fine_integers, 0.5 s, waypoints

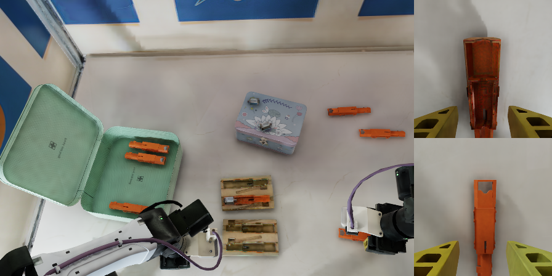R 170 -287 53, 2 20 -98, 99 -12 0, 36. L 119 161 19, 0 1 -100, -99 -11 0, 40. Camera 11 7 856, 45 11 -89, 5 -99 -10
17008,-28721,5333,-22481,-19828,-2287,3648,11872,16095,1871,-23401,20890,74,3998

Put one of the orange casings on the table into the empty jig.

17089,-28921,4901,-22497,-19784,-2235,3670,11853,16119,1852,-23413,20867,83,1126
